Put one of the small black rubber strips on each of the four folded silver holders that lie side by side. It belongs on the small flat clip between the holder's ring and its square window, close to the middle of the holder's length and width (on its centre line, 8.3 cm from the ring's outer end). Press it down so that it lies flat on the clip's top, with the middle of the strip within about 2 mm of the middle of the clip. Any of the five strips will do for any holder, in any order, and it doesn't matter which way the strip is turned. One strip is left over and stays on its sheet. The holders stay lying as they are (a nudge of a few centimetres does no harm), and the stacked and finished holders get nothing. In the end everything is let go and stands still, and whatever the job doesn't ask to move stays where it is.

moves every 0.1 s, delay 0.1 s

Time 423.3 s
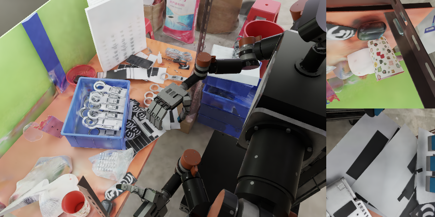C554 R511749422499599486598503519078e610709484 L459719313416533542467530410145e532716287

R499499498500502499500
hold
R500501498
R499501498499501500500
R498501498
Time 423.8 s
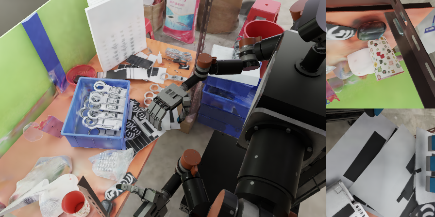C554 R510749421500599485599503517078e611709483 L459719313416533542467530410145e532716287

R499501498500502499500
R499500499
R500501500
R500502500
hold
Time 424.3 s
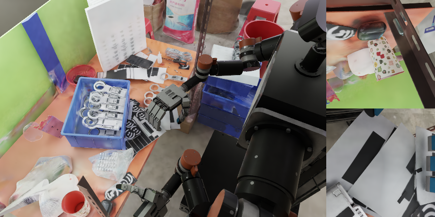C554 R510750420500599485599502515078e611709482 L459719313416533542467530410145e532716287

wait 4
R500500501
R500500502
R500500503
R501500502
R500500501499500500500
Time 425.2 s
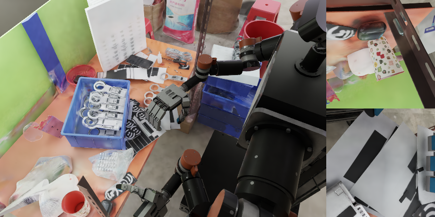C554 R510750421500599485599502515078e611709483 L459719313416533542467530410145e532716287

R500501501498500499500
R500500500498500498500
hold
hold
hold
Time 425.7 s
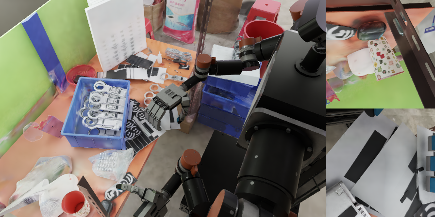C554 R510750421502599483599501515078e610709483 L459719313416533542467530410145e532716287

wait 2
R500501501499499500500
R500501502499498500500
R500500503500498499500
R501500503500498499500
R501501502500498500500
R500501502500498500500
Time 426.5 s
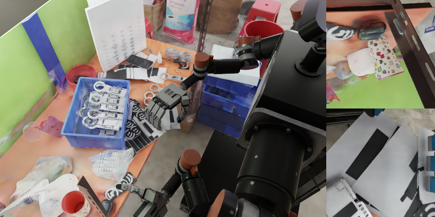C554 R510750422503598483598501518078e609708484 L459719313416533542467530410145e532716287

R500500503500497500500
R500500503
R500500502500498500500
R500500502500498500500
R500500503500498499500
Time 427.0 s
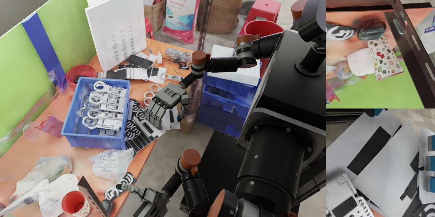C554 R510750423503598483597501523078e606706484 L459719313416533542467530410145e532716287

R500500503500498500500
hold
hold
hold
hold
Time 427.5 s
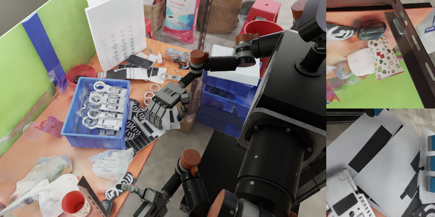C554 R510750424504598483597501525078e604704485 L459719313416533542467530410145e532716287

R500500501500499500500
R500500502500498500500
R500500502500498499500
R500500502500498500500
R500500502500497500500
R500500502
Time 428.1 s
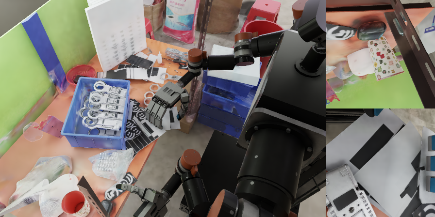C554 R510750425504598483596501529078e602702485 L459719313416533542467530410145e532716287

hold
hold
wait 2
R500500498500502500500
R500499495500505500500
R501498497501503501500
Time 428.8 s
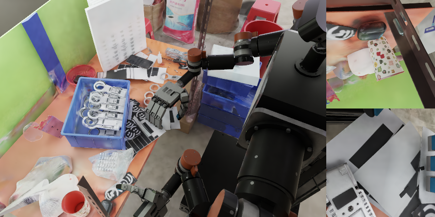C554 R510750424504598483597500526078e602702485 L459719313416533542467530410145e532716287

R501497500502499502500
R503498503502497503500
R506500504502496503500
R507501504501496503500
R507501503501496502500
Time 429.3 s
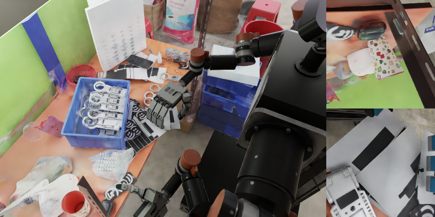C554 R512750425500599486595504531078e605704487 L459719313416533542467530410145e532716287

R505500502501497501500
R503500504501498501500
R502501505500498501500
R501501505500498501500
R501500504500498501500
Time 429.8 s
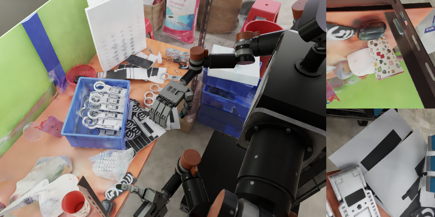C554 R514750427499599487593506536078e604703488 L459719313416533542467530410145e532716287

R501500504
R501500503500499500500
R501500503501498501500
R501500503
R501500503
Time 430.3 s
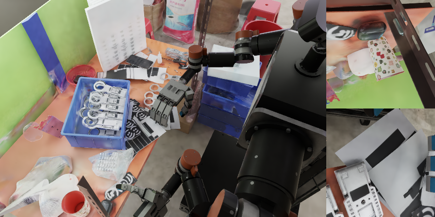C554 R515750429498599488592507538078e603702489 L459719313416533542467530410145e532716287

R501500502500499500500
R501500502e497498496
R501500502
R500499501499499500500
R500500502
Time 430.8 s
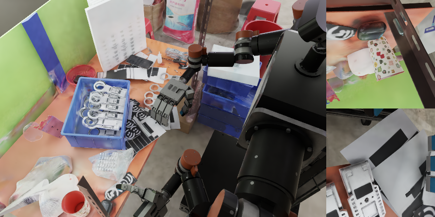C554 R516750430498599488591507540078e603702488 L459719313416533542467530410145e532716287

R500500502
R501501502500499500500
R501501502
hold
R501500502500499500500
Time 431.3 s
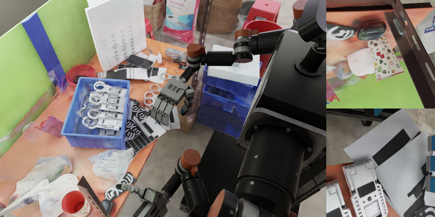C554 R516751431498599488591507541078e601701488 L459719313416533542467530410145e532716287

hold
hold
hold
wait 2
R499501500
R498502500500499501500
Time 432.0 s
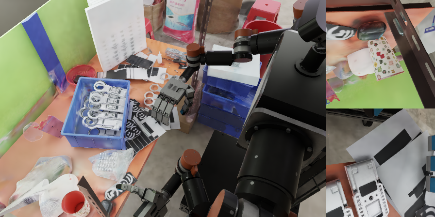C554 R516751432498599488591507542078e600700488 L459719313416533542467530410145e532716287

hold
R499501500
R499502500500499500500
hold
hold
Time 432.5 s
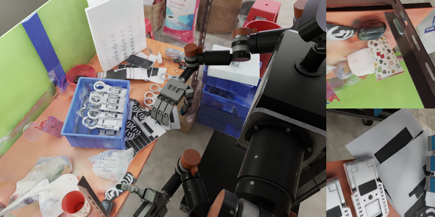C554 R515752432498599488590508543078e598698487 L459719313416533542467530410145e532716287

hold
hold
hold
hold
hold
hold
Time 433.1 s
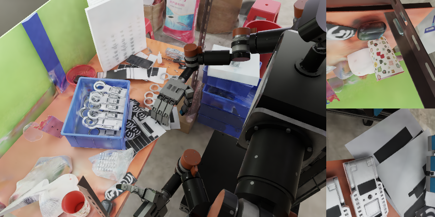C554 R515752432498599488590508543078e597697487 L459719313416533542467530410145e532716287

hold
hold
R499500501
hold
hold
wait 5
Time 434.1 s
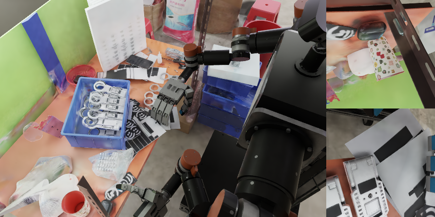C554 R515752432498599488590508543078e597697487 L459719313416533542467530410145e532716287

hold
R500501500
R501501500
hold
R500501500
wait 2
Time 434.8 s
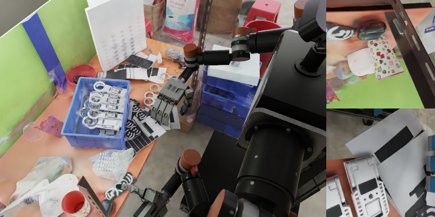C554 R515752432498599488590508543079e596696487 L459719313416533542467530410145e532716287

hold
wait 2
R500501501500499500500
R499500501500498500500
R498499501
hold
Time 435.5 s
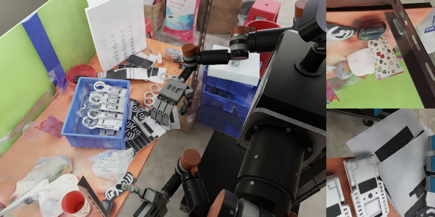C554 R515752432498599488589507544079e594694486 L459719313416533542467530410145e532716287

R500500501500499500500
hold
hold
hold
hold
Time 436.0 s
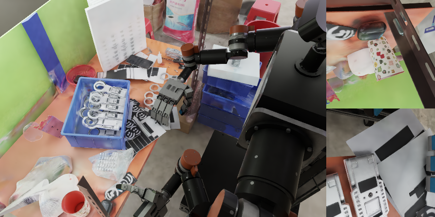C554 R515752432498599488589507545079e592692485 L459719313416533542467530410145e532716287

hold
hold
hold
hold
hold
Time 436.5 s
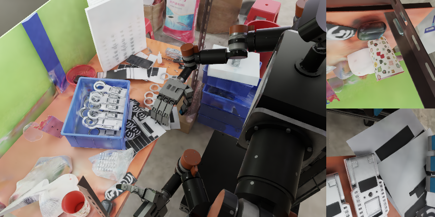C554 R515752432498599488589507545079e592692485 L459719313416533542467530410145e532716287

R499500501
hold
hold
hold
hold
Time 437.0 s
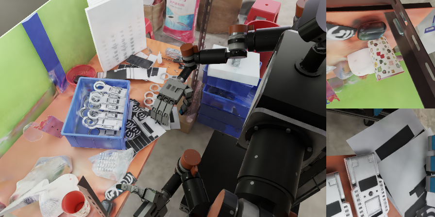C554 R515752433498599488589507545079e591691484 L459719313416533542467530410145e532716287

hold
hold
hold
hold
hold
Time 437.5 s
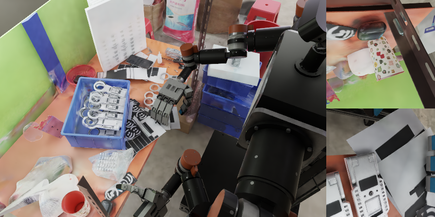C554 R515752433498599488589507545079e591691484 L459719313416533542467530410145e532716287

hold
hold
R500501500
hold
Re503504504
Re503504504
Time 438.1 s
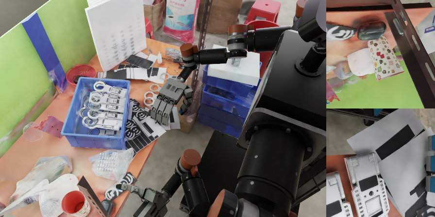C554 R515752432498599487589508545079e591691484 L459719313416533542467530410145e532716287

R501502500
hold
hold
hold
hold
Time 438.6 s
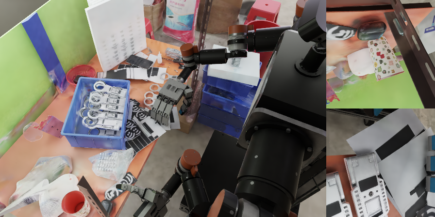C554 R515752432498599488589507545079e591691484 L459719313416533542467530410145e532716287

hold
hold
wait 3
R500500499
R500500498500502500500
R501500498500503500500e523522515
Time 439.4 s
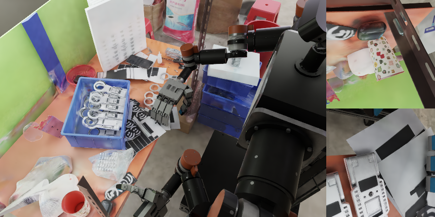C554 R515752432498599488589507545079e593693485 L459719313416533542467530410145e532716287

hold
R502501499500502500500
R501500498500503500500
R501501498500503500500
R501500498
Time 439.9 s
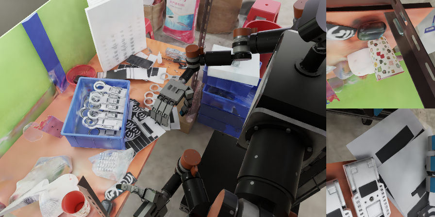C554 R515752431498599488591507540079e601700490 L459719313416533542467530410145e532716287

R501500498500502500500
hold
R501500498500502500500
R500500498500503500500e509507497
hold
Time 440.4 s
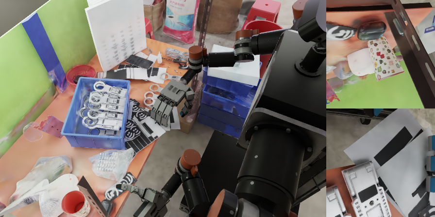C554 R516752430497599488593507536079e604703490 L459719313416533542467530410145e532716287

hold
hold
hold
hold
hold
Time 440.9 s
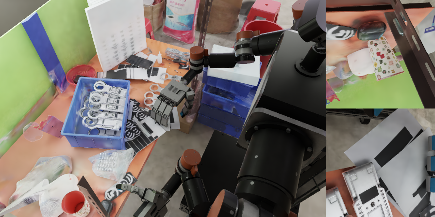C554 R515752430497599488593507536079e605704489 L459719313416533542467530410145e532716287

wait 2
R500499500499500499500
R500498500498500497500
R500498499
R499499498
hold
R499500499
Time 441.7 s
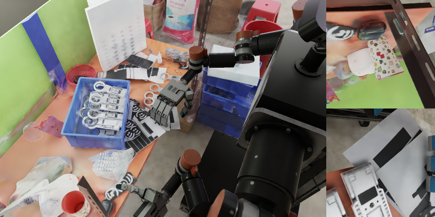C554 R515752430500599486593505536079e604703489 L459719313416533542467530410145e532716287

R499500499
hold
hold
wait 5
R499500499
R499500498
